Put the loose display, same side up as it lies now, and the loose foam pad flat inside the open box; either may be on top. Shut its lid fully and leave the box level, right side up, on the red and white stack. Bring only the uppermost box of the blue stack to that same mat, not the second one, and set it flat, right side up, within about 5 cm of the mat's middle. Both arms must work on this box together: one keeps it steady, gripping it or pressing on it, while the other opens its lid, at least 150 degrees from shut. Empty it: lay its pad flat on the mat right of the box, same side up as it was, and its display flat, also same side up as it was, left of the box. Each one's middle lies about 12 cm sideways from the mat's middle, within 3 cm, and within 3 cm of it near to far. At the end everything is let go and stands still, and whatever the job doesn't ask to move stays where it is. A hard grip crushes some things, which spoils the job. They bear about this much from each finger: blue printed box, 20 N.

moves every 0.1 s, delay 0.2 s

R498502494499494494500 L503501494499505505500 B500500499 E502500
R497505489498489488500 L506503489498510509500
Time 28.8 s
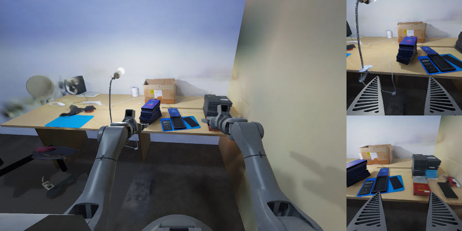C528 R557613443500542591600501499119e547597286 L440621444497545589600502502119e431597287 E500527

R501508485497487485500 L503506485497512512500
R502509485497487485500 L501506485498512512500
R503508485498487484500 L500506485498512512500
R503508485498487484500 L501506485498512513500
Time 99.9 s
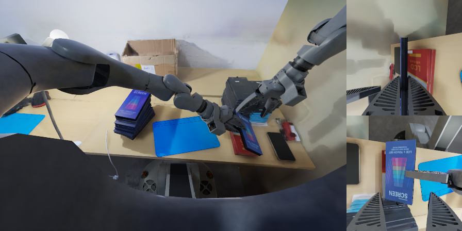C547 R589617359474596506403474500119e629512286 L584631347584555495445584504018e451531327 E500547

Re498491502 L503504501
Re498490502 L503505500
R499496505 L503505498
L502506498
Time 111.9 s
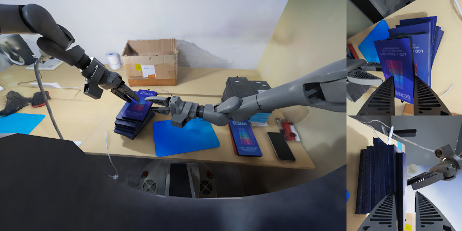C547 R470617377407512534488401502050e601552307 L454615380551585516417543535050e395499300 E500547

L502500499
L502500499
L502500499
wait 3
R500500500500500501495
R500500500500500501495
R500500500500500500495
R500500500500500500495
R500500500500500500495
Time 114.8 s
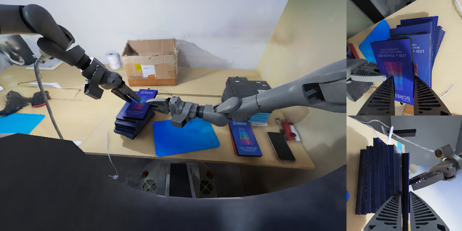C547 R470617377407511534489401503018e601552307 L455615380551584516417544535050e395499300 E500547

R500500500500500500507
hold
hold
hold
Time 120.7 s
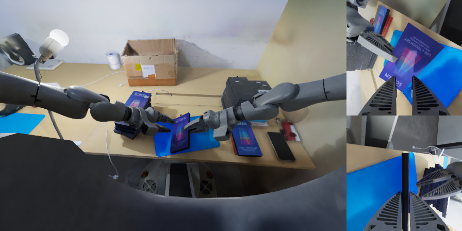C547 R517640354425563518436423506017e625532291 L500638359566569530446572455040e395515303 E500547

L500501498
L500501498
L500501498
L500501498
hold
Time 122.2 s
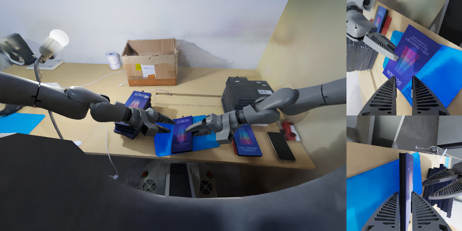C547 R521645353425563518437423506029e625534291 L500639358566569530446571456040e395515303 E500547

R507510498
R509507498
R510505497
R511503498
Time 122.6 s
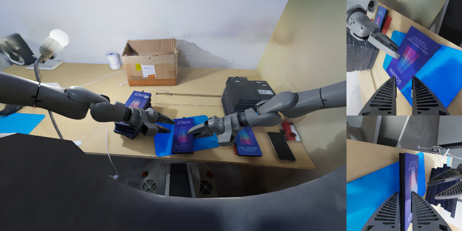C547 R524649353425563519437423506029e625535290 L500639358566569530446571456040e395515303 E500547

R512502498
R512497496499500497506
R510493494499500494506
R506482491499500489519
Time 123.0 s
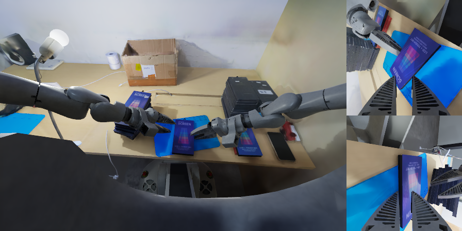C547 R528650352425564518436423506031e626534289 L500639358566569530446571456040e395515303 E500547

R503475487498500484517
R498469488499500483524
R496470489499499482517
R491478490500500482523
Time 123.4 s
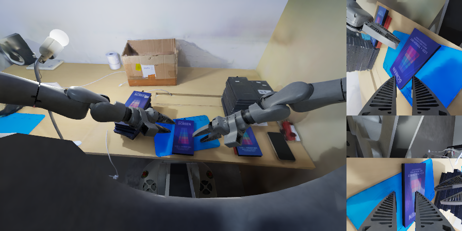C547 R531645345439578515422438508052e628528286 L500639358566569530446571456040e395515303 E500547

R486485490501500482516e489488523
R479494490501500483522
R475503486501500482516
R474507485501500483523
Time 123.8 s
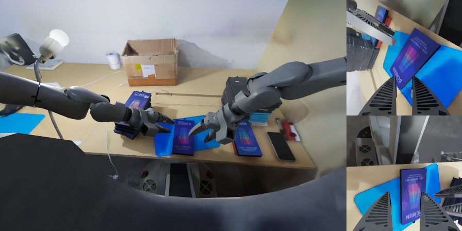C547 R529639341462591514408461509080e625522292 L500639358566569530446571456040e395515303 E500547

R476508486500500486516
R480508487500500489508
R488505492500500494500
R491503494499500495516
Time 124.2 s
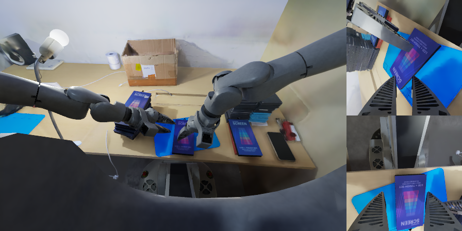C547 R520641337483597516402482509105e611521310 L500639358566569530446571456040e395515303 E500547

R492502495500500493516
R491503495500500494509
R492503495500500495500
R493502496500501496500
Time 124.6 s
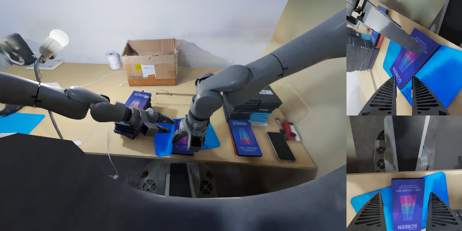C547 R516643335492598516401491509118e601523317 L500639358566569530446571456040e395515303 E500547

R493502496500501496500
R494502496500501496500
R494501496499500496500e478493509
R496500497e485491506
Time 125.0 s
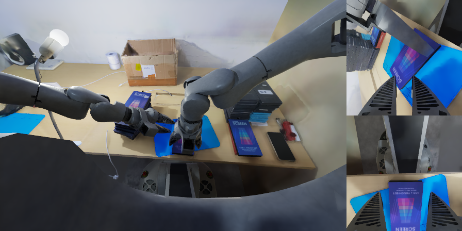C547 R514644334498599516400497509119e593524320 L500639358566569530446571456040e395515303 E500547

R499498502
hold
hold
hold
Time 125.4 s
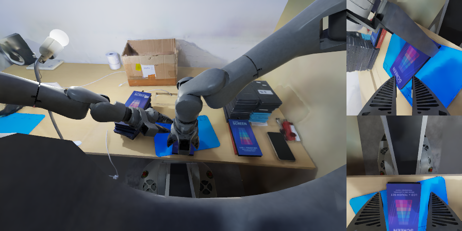C547 R512644333500599516400499508119e589523322 L500639358566569530446571456040e395515303 E500547

hold
hold
hold
hold
R501508501 L501500501501501500500
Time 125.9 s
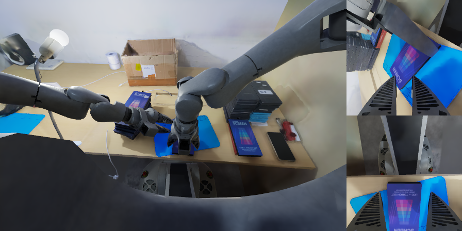C547 R512644333501599516400499509119e589523322 L500639358566569530446571456040e396515303 E500547

R502514502501501500500 L501500502
R501514501 L501500502
R499512500
R498510501e493501502
R498509501e493499502
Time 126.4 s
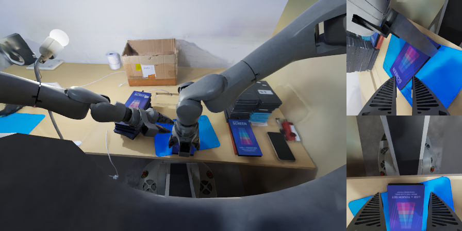C547 R514648333501599516401500510119e588525322 L501639358566569530445572456040e396515303 E500547

R499504501 L501499502
R499504501
R499506500
R499507499
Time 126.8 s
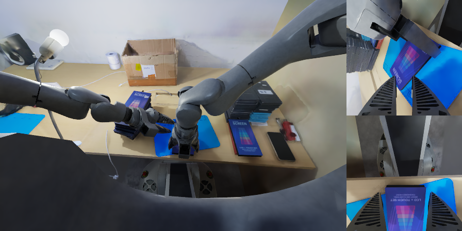C547 R513651334501599516401499510119e587525323 L501639358566569530445572457040e396515303 E500547

R499508499
R499505501
R499502501
hold
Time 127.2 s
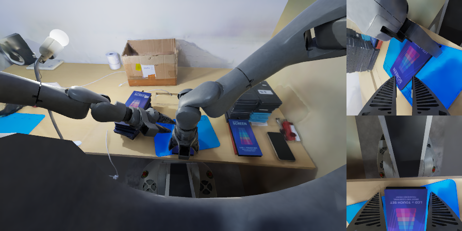C547 R513653333501599516401500511119e586526323 L501639358566569530445572457040e396515303 E500547

hold
R498500500
R498500500
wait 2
R499500500500500500495
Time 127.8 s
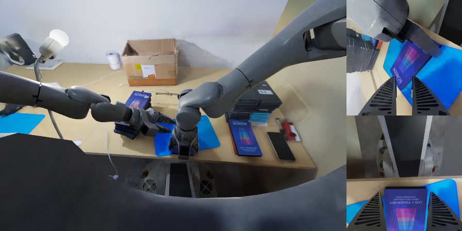C547 R513654334501599516401499510119e586527323 L501639358566568530445572457040e396515303 E500547

R499500500500500500495
R499500500500500500495
R500500501500500500495
R500500501500500500495
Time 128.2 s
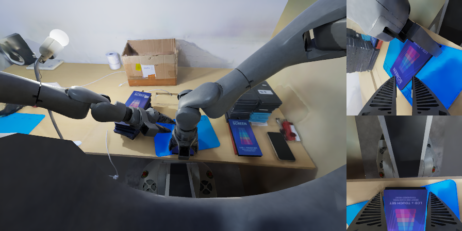C547 R513654333501599516401499510114e586527323 L501639358566568530445572457040e396515303 E500547

R500500501500500500495
R500500500500500500495
R500500500500500500495
R500500500500500500495
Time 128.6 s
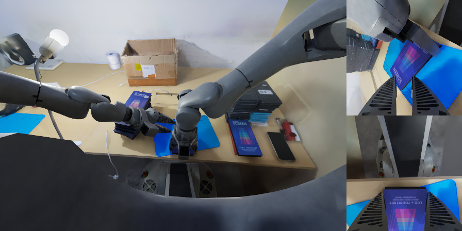C547 R513654333501599516401499510107e586527323 L501639358566568530445572457040e396515303 E500547

R500500500500500500495
R500500500500500500508
hold
hold
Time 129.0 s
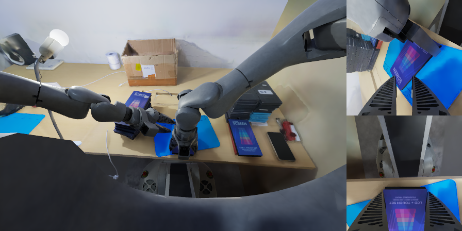C547 R513654333501599516401499510106e586527323 L501639358566568530445572457040e396515303 E500547

hold
R500496500497500500500
R500492500495500500500
R501486500492501501500
R501481501489501501500
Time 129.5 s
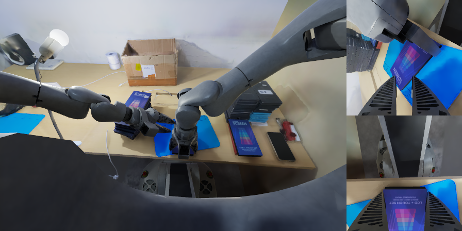C547 R513653333501599514400499510106e586526323 L501639358566568530445572457040e396515303 E500547

R501479503488500501500
R501479504488500501500
R501480505488500501500
R501480506488500501500
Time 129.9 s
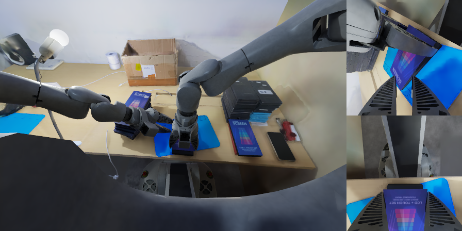C547 R513646333499600499401500510106e589523322 L501639358566568530445572457040e396515303 E500547

R501480507489500501500
R500480506489500502500e490493504
R499489502493500501500e491490503
R499495502 L500501500
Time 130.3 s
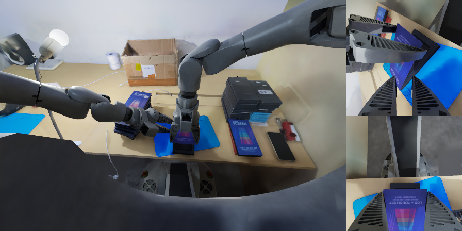C547 R514638336498598482401500511106e588522323 L501639358566568530445572457040e396516303 E500547

R499498500 L506505501
L511508501
L511509499
Re496489502 L507506499
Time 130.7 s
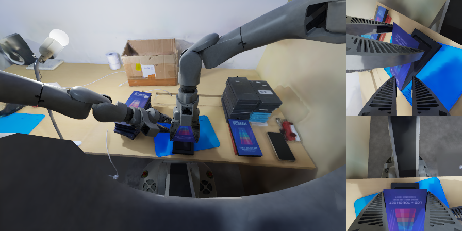C547 R514636336498598479401500510106e586520324 L502640359566568530446572457040e397516304 E500547

Re495487502 L505505499
R499498502 L506505500
L506505500
L506505500
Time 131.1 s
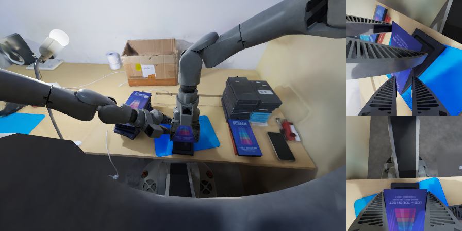C547 R513636336498598478401500510106e585518324 L505642359566568530445572457040e399518307 E500547

L506505500
L506505500
Re497491501 L504503499
Re497492501 L501502499
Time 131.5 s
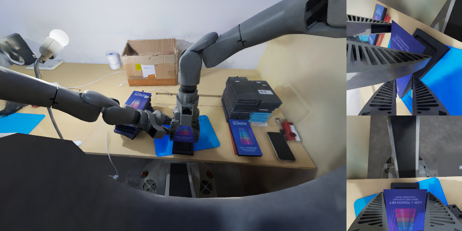C547 R513636336498598478401500510106e584517324 L508644359566568530445572457040e401519309 E500547

hold
hold
hold
R500500499500500500515
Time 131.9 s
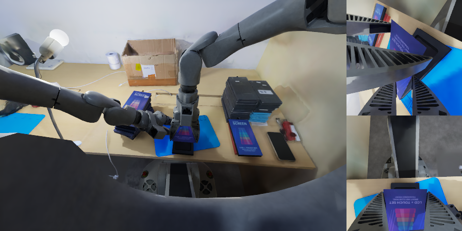C547 R513636336498598478401500510106e584516324 L508645359566569530445572457040e402520309 E500547

R500500499500500500515
R500500499500500500509
hold
hold
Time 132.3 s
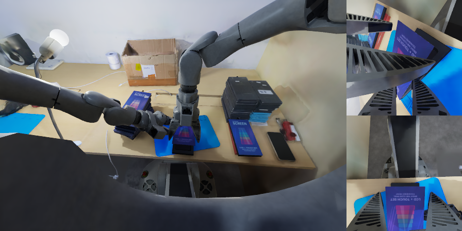C547 R513636336498598478401500510118e584515324 L508645359566569530445572457040e402520309 E500547

hold
R500502493504500500500
R499503486509500499500
R499503481514500498500
R498503478518500498500
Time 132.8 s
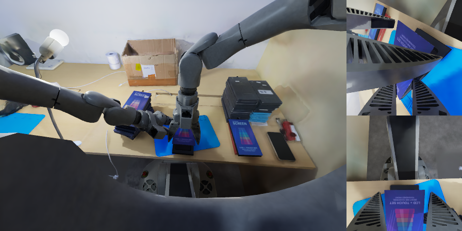C547 R513637333498598481401499510119e584513324 L508645359566569530445572457040e402520309 E500547

R499506481519500498500 L500498501498499499500
R499509485519499499500 L500497501497498498500
R499513494519499499500 L499490504493493496500
R499516499518500498500 L498484507488489495500
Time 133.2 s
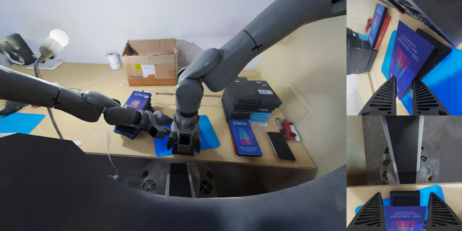C547 R512640325500600505401500511119e582507324 L508644359567568530447572455040e402520309 E500547

R499519501518500498500 L498489505492493497500
R498521501518499498500 L499495502
R496519502517498499500
R495517501515498499500
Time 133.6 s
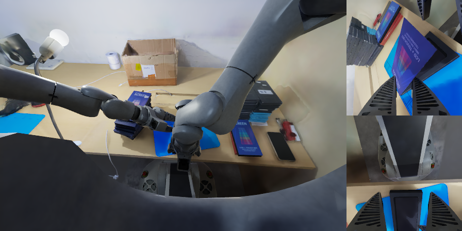C547 R513646326504595531401500512119e568513326 L508641362567568529456568442040e400518308 E500547

R495511499509499500500
R494506502e498513498
R497504508e510505501
R501504508
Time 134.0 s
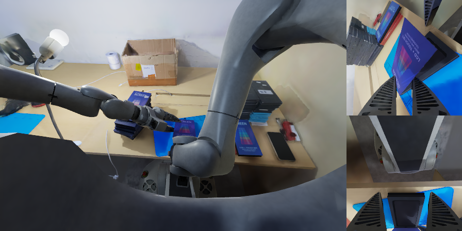C547 R513651327505588547401500510119e553524325 L508640361567568529456568442040e400518308 E500547

R499502504
R498502504
R498502506
R498501507
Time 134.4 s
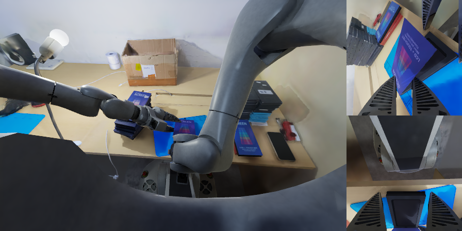C547 R513653329505588547401500511119e555525326 L508640361567568529456568442040e400518308 E500547

R497501508e511502501
R497501507e511503501
R501502502
hold
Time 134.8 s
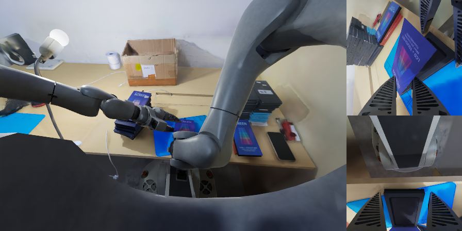C547 R513653332505588547401500510119e557525326 L508640361567568529456568442040e400518308 E500547

hold
hold
hold
hold
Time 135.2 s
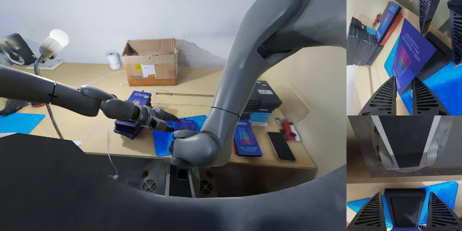C547 R513653333505588547401500511119e559526326 L508640361567568529456568442040e400518308 E500547

hold
hold
R500500500500500500495
R500500500500500500495
R500500500500500500495
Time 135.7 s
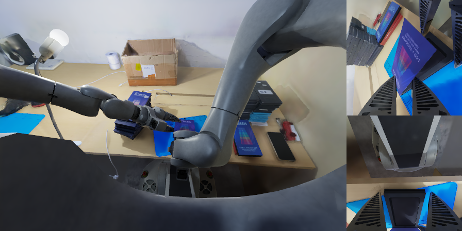C547 R513653332504588547401500510118e559526326 L508640361567568529456568442040e400518308 E500547

R500500500500500500495
R500500500500500500495
R500500500500500500495
R499500500500500500495
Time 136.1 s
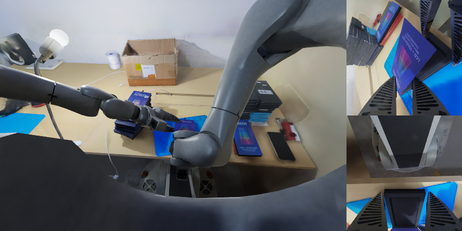C547 R513653332505588547401500510109e559526326 L508640361567568529456568442040e400518308 E500547

R499500501500500500495
R499500501500500500495
R499500500500500500495
R499500500500500500495
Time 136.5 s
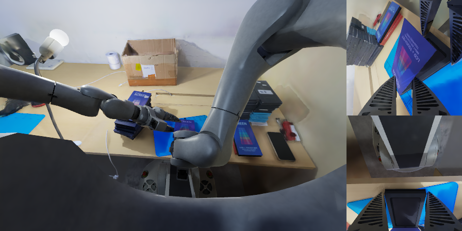C547 R513653332505588547401500510106e559526326 L508640361567568529456568442040e400518308 E500547

R498500501500500500508
hold
hold
hold
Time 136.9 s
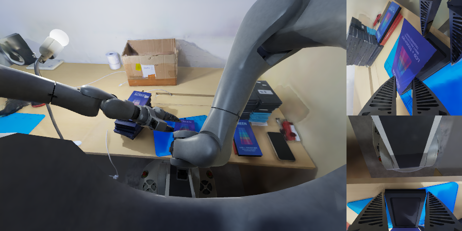C547 R513653333505588547401500510106e559526326 L508640361567568529456568442040e400518308 E500547

hold
L500490507495495498500
L499480515490489495500
L499475523488487494500
L498476526487487494500
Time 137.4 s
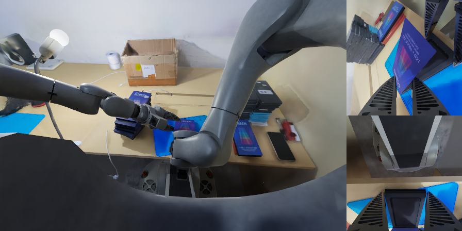C547 R513653333505588547401500510106e559526326 L508638363567568529460566436040e400517307 E500547

L498481532488487495500
L498486534488487495500
L498494534487488495500
L498501533486489495500
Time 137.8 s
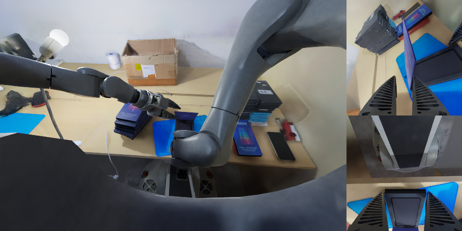C547 R513653333505588547401500510106e559526326 L508628374568568529480555419040e400514308 E500547

L500508528484492495500
L500512524482495495500
L501516517483494495500e521521516
L503517512484492495500e518522511
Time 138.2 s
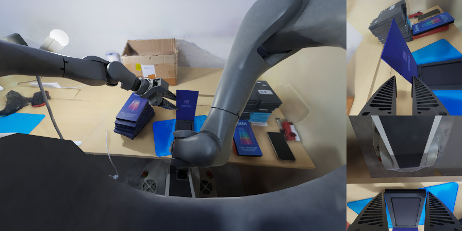C547 R513653333505588547401500510106e559526326 L508627387569568524496536407040e407515313 E500547

L502524501483489497507
L503524498484487498507
L504521497485487498508
L503521498486486497505
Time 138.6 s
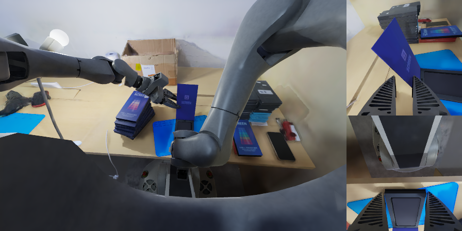C547 R513653333505588547401500510106e559526326 L510631392572567517511514402044e413522318 E500547

L503521498486486497507
L503521497485486498506
L503518500485487498508
L503516502485487498506
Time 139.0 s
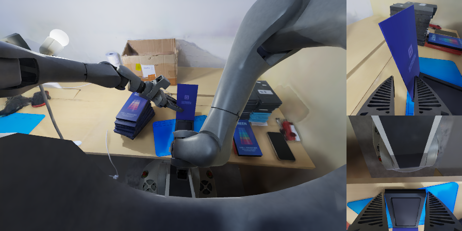C547 R513653333505588547401500510106e559526326 L512637391572567518530493405053e416525319 E500547

L504515503485487498507
L504515503486487498505
L503515504486486498507e509513502
L503515503485486498506
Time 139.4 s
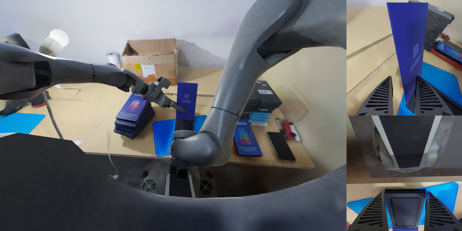C547 R513653333505588547401500510106e559526326 L515641393572567517546472416061e420528320 E500547

L502517500484487498506
L502515502486486498500
L500511506488485497496
L497510505488484497500
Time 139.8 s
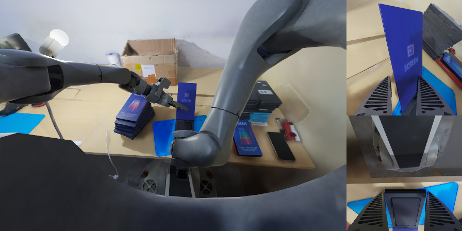C547 R513653333505588547401500510106e559526326 L517644396572567519559454434068e424532321 E500547

L496509506489484498489
L496509505489484498492
L496508505489484498500
L496509504489484498500
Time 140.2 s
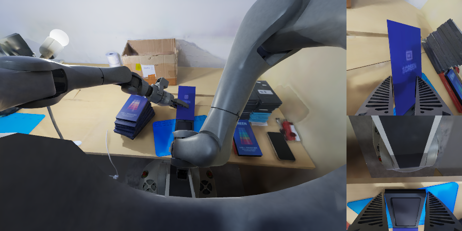C547 R513653333505588547401500510106e559526326 L517645400570566525570442457057e424535321 E500547

L492504499492490499500e489509493
L487500493496496500500e484505491
L483500487
L482497488
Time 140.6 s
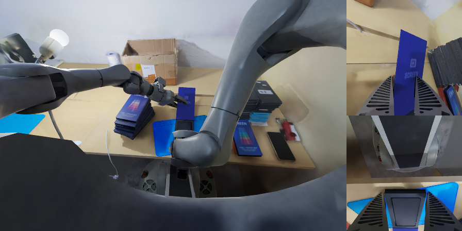C547 R513653333505588547401500510106e559526326 L516644403568567530573436477055e421537319 E500547

L489498493
L494501497
L498502498
L499502498
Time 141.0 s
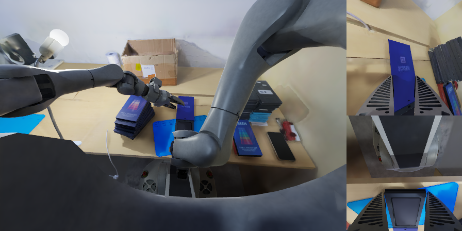C547 R513653333505588547401500510106e559526326 L511642400567568530574436478055e416537316 E500547

L499502498
L499502498
L499502499
hold
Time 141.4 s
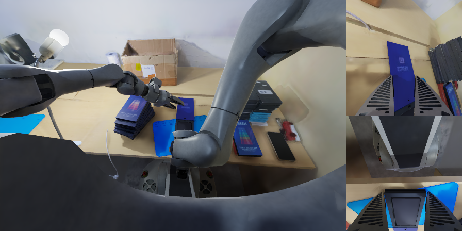C547 R513653333505588547401500510106e559526326 L511643400567568530574436478055e415537316 E500547

hold
hold
R499500500500500501515 L496487495500500500476
R499500500500500501515 L493473489500500500476
R500500500500500500510 L490466487500500500492
